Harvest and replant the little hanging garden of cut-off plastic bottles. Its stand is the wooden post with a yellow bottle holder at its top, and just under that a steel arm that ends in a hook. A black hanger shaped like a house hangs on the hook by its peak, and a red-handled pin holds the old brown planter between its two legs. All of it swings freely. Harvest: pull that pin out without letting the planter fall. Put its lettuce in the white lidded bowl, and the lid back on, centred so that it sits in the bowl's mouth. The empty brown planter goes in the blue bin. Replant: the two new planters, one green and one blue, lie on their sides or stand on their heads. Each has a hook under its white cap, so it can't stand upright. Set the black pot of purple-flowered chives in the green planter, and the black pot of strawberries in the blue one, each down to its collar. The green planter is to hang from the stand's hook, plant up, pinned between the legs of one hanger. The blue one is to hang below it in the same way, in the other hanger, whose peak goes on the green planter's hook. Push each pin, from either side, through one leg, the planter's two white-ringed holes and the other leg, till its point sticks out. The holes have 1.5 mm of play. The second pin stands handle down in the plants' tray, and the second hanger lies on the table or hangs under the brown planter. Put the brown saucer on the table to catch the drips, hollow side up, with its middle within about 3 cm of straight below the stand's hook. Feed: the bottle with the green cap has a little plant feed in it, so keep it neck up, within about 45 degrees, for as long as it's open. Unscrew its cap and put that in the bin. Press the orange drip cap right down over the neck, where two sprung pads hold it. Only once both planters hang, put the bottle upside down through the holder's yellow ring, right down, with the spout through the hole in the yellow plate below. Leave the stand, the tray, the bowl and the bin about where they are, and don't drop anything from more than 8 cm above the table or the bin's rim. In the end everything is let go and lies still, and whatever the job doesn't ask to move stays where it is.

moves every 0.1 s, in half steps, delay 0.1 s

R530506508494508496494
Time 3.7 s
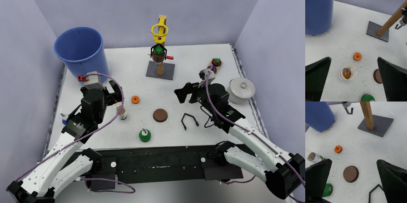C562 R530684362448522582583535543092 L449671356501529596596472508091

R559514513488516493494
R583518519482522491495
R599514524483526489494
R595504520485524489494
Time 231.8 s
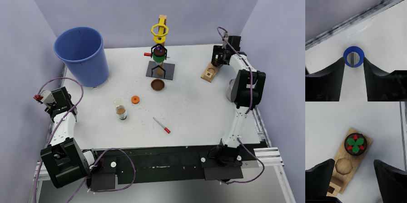C562 R597723436503568573600502494080 L379713344430564531540500591035

R504516502
R504504504
R502496504
R500494504
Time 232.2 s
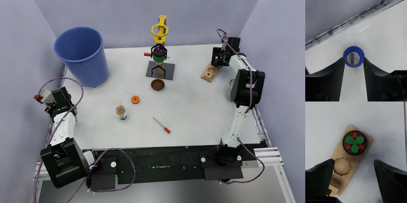C562 R597726435502570572600502495080 L379713344430564531540500591035

R500494504
R500496502
hold
hold
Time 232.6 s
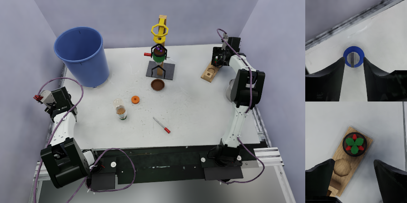C562 R597726436502569573600502495080 L379713344430564531540500591035

hold
hold
R499514514 L498500500500500500465
R500524526 L500500500500500500465
R502532534 L500500502500500500478
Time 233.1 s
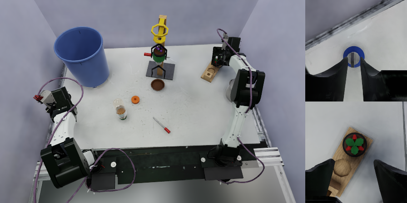C562 R597726437503569573600502495080 L379713344430564531540501591014

R502530530 L500500502500500500495
R500524526 L498500502500500500495
R499512524 L498500500500500500495
R500506526
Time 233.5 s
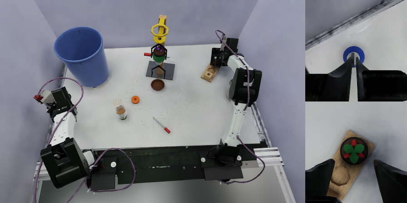C562 R598732440502569572600502495080 L379713344430564531540501591006

R499508524
R499512522
R499514520
R497514520
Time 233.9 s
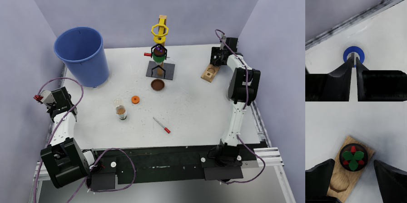C562 R598733443502569572600502495080 L379713344430564531540501591006

R497510514
R495504512
R496500506
R496500506
